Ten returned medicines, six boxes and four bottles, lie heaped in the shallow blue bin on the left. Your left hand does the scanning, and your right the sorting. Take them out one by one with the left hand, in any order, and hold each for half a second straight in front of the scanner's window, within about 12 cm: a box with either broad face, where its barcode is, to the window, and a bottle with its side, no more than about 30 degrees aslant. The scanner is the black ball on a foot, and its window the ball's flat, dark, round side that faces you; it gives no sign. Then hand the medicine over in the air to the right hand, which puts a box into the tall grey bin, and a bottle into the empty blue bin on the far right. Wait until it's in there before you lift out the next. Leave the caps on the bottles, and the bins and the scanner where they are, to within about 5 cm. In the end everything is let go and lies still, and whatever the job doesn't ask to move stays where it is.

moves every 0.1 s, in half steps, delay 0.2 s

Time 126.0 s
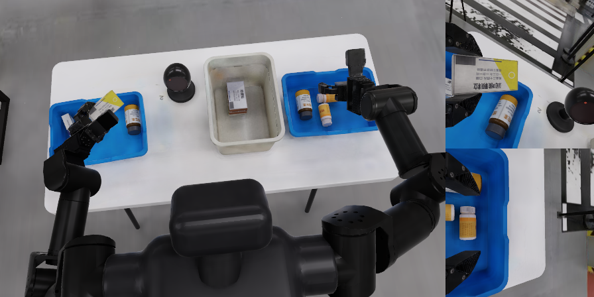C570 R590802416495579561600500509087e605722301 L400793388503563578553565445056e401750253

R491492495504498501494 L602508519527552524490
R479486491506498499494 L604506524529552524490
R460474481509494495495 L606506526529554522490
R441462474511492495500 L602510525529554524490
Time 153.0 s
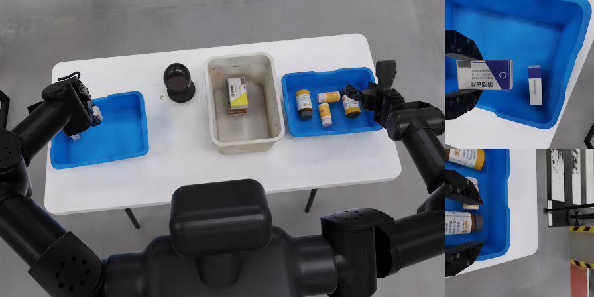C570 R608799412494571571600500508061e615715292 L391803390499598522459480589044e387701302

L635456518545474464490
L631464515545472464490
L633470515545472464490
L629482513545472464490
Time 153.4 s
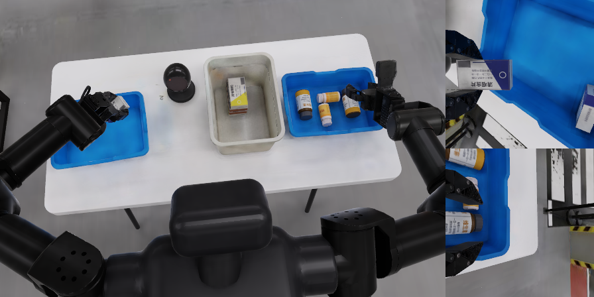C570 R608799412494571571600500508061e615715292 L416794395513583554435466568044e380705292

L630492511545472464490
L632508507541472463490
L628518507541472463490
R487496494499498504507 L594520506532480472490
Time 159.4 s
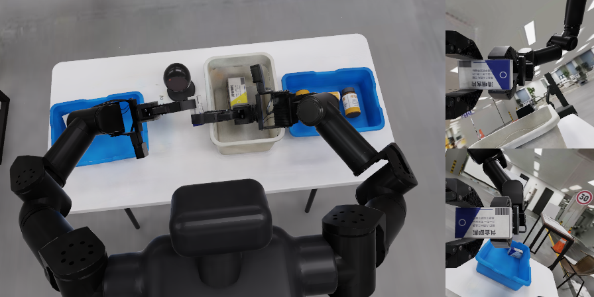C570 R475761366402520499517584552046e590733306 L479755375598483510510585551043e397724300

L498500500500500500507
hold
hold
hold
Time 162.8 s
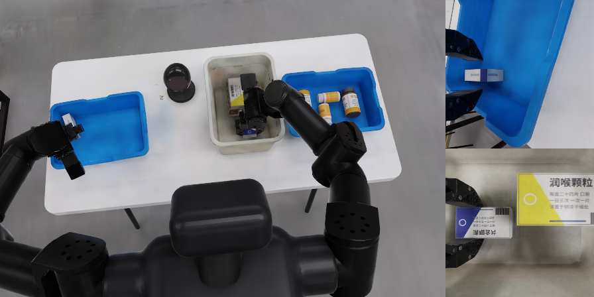C570 R518827383499600509600500510047e563730322 L368810376479587544410501456045e374712277

hold
hold
R506502499
R506502499
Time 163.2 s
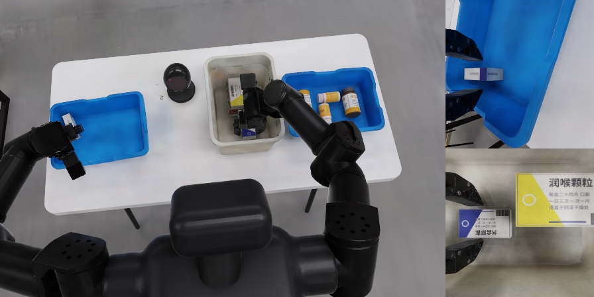C570 R518827383499600509600500510056e562730322 L368811376478587544411501455045e374713276

R504502499
R504502499
R504502499
R504502499
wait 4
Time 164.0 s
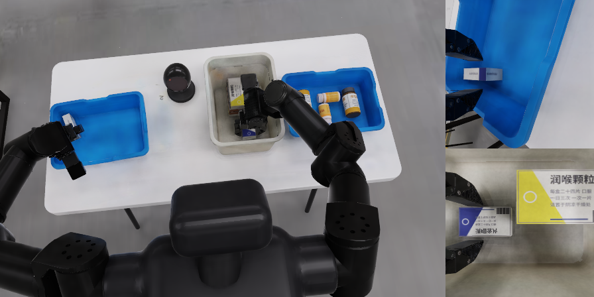C570 R519827383499600509600500510056e563730322 L368811376479587544411501455045e375713277

R500476500 L497516508
R500454500 L494532515
R495412509514500502500 L491544519
R492384511526500503500 L487544522500502502500
R486366514541500507500 L489536519
R484362516551498509500 L490528515
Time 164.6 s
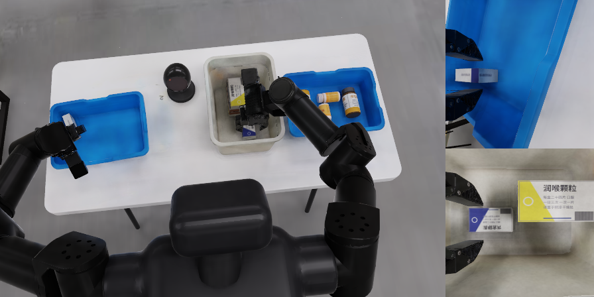C570 R519815383501599514600498509056e570730319 L368818379479587544411501455045e378716281

R482364512553498509500 L493514507500500500460
R483366510551498509500 L496502501500500500460
R487396506539498507500 L498478498500500500466
R491426505528500504500 L501458494500500500478
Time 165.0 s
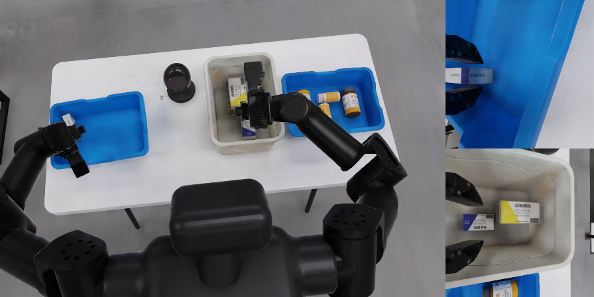C570 R518788387496588547600499509056e585733310 L367823382479587544411501455029e381719284

R496466501514500502500 L505418491500502500478
R496488499 L512390487500502500478
L509396493
Re507488507 L513422496
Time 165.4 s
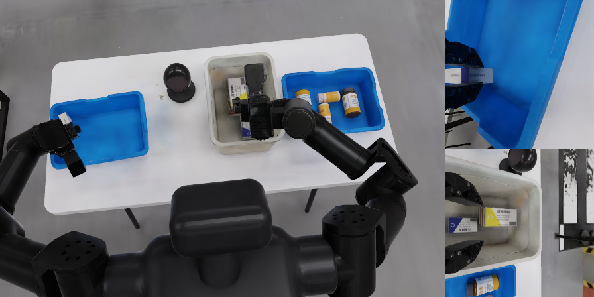C570 R516776388494579561599499510056e590733306 L367812379478588543411500455023e377715280

Re507488507 L508462497
L502484502
hold
hold
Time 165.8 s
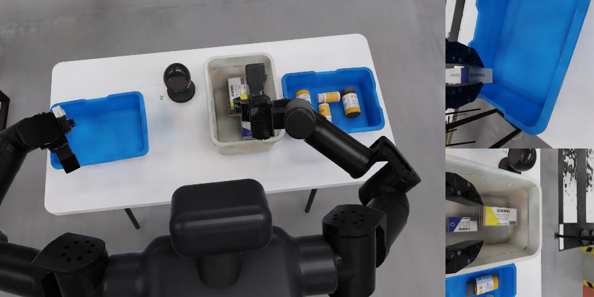C570 R516776388494579561600500510056e591732307 L368800378479587544411501455023e372708276

hold
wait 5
L522494503497494494490
L545490508491486489490
L586478519485472478490
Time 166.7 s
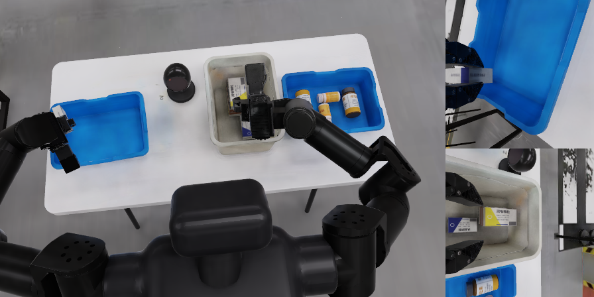C570 R516775388494579561600500510056e591732307 L369800377479588543411501455023e373709277

L614472523478464469490
L627464531478460465490
L625466531476458465490
Re507488507 L629468529476456465490
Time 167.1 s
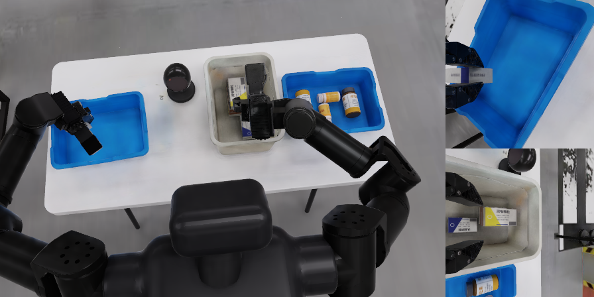C570 R516775388494579561600500510056e591732307 L387796379488596526423508436023e378712285

Re507486507 L629468529476456467490
L632474525474456464490
L634478526473456462490
L634490526472456464490
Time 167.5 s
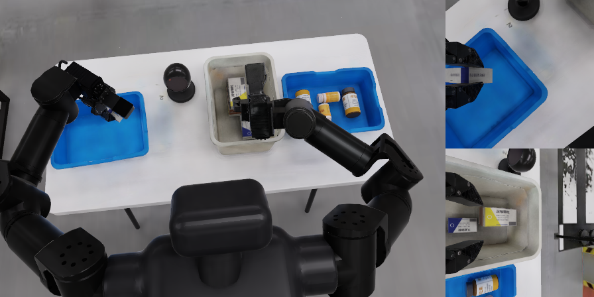C570 R516775388494579562600500510056e592730308 L414789384507599508450510414023e390717298

L636496526474456464490
L632504521472456464490
L626508521472458464490
Re507488507 L597508517479468473490
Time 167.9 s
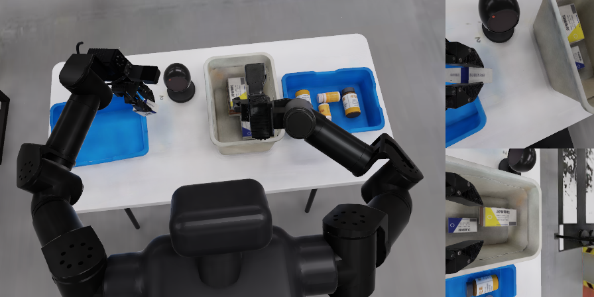C570 R516775388494579561600500510056e592730308 L442787390533594495481502402023e405721308

Re507486507 L569506513486476482490
L531502506493488491490
L512500500497496496490
R492496497504498501512
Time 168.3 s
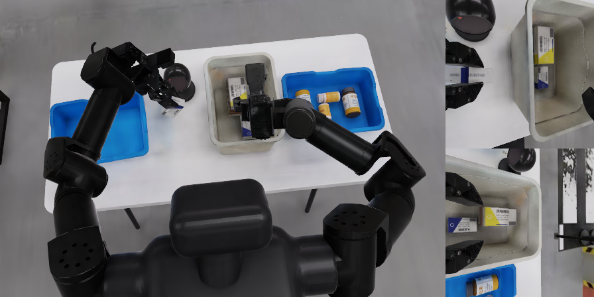C570 R516775388494579562600500510056e593729309 L459789393549587492500491400023e416722313

R487492494508498501512
R474490486512494500509
R466488481516492500500 Le494490503
R449480473522488501500 Le494488503
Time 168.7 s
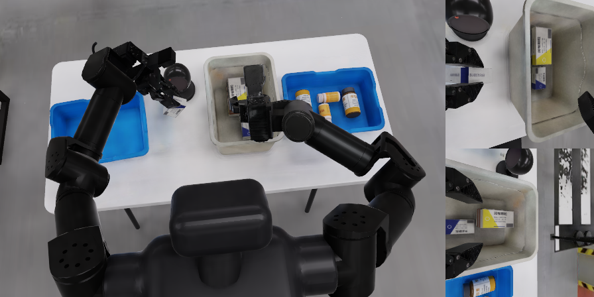C570 R514774388493576565599500511066e593729308 L460789393550586492501490400023e417722313

R440476468528486502500 L494502501
R432474465530484502500 L502478498497494492490
R434476463530484502500 L505454495492488481490
R432476463530484502500 L506416489488480466490
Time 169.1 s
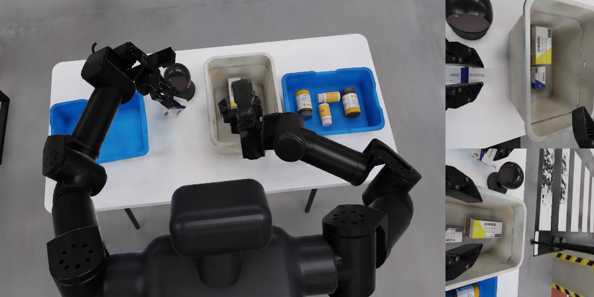C570 R505768384488562578598497518067e592733305 L461788392551585492502489401023e415721313

R432478463528484502500 L512390483484472455490
R434476463528484502500 L520390484480468451490
R438476466528486502500 L532402486480468449490
R446482469522488501500 L544426488480468449490e482534465
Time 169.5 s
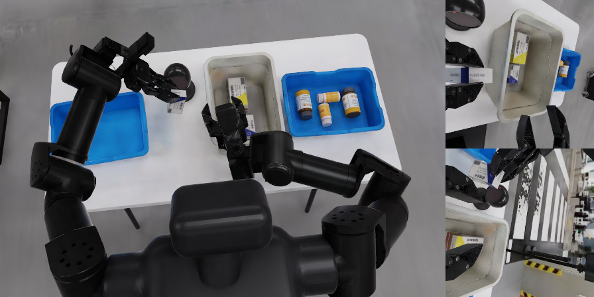C570 R494762379480545587596493526067e589737303 L462773390569572493513479403023e409722310

R453486474518490500500e482522485 L550440490482468449490e495544461
R468490482514492502500e486518484 L539464491487478464490
R478500485508494501500 L529476492489484474490
R491500493 L517486496494492485490
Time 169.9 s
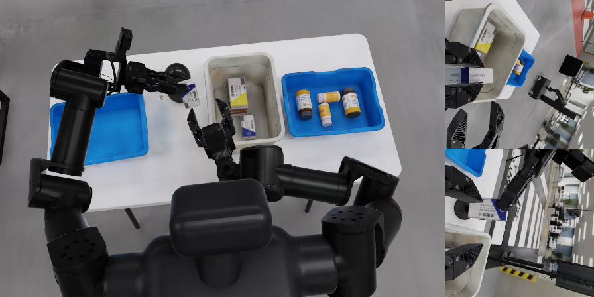C570 R483756374471526592594488533067e586740301 L471755388592539506523457413023e406729303

R494502497 L506496497
hold
hold
hold
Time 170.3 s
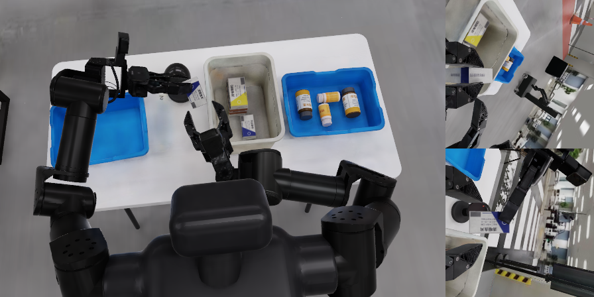C570 R481756373470524592593487534067e585741300 L474753388595531509524452415023e407733300

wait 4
R496504516
R490508531502500500500
R484508558
R480512572
R486508563
R490506545
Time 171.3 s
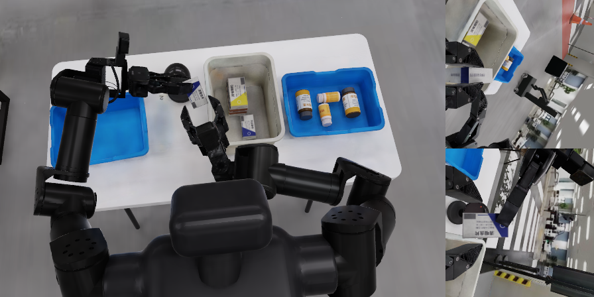C570 R478759380469524592593487535067e582742302 L474753388595531509524452415023e407733300

R495502524502500500460
R501496510502500500460
R502498502502500500460
R500498500500500500460
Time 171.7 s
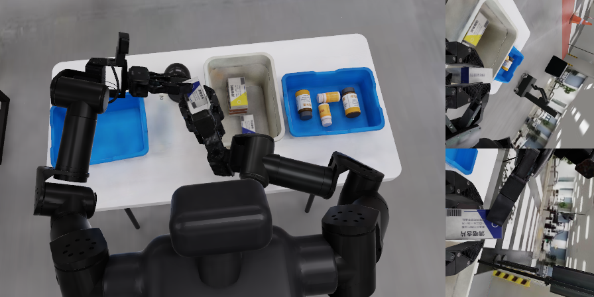C570 R476760387469523592593486534052e578742304 L474753388595531509524452416023e407733300

R500498500500500500460
R500498500500500500460
hold
hold
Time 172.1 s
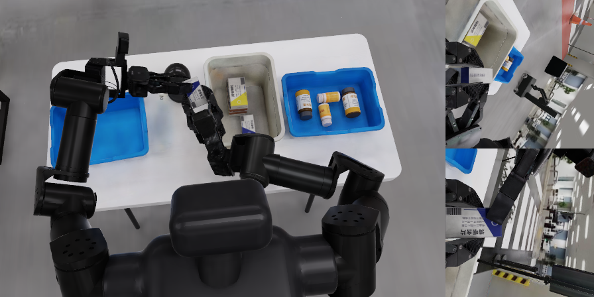C570 R476760387470523593593486534045e578742305 L474753388595531509524452415023e407733300

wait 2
L502500500500500500518
L500500500500500500518
L500500500500500500516
L496502503502500502506
L496502503
L493502505
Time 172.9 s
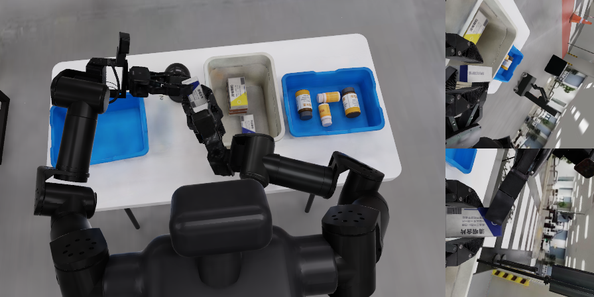C570 R476760387470522593593486534044e578742305 L475752387595530508523452415039e407733300

L493502505
L493502505
L473494503
L454488500
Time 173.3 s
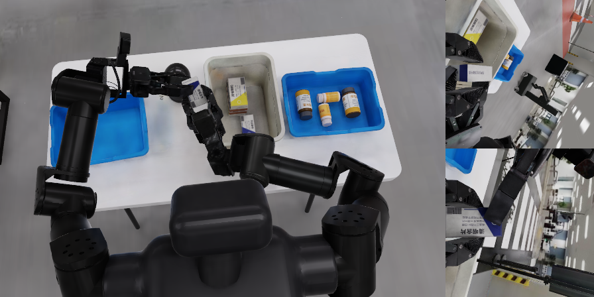C570 R476760387470522593593486534043e578742305 L475753387595530508523452415039e407733300

R518508502490504501490 L414486493503496508500
R535514507482508500490 L389490485504496517500
R575520516468516498490 L381514472508492531500
R598530519456520498490 L388538463510492544500
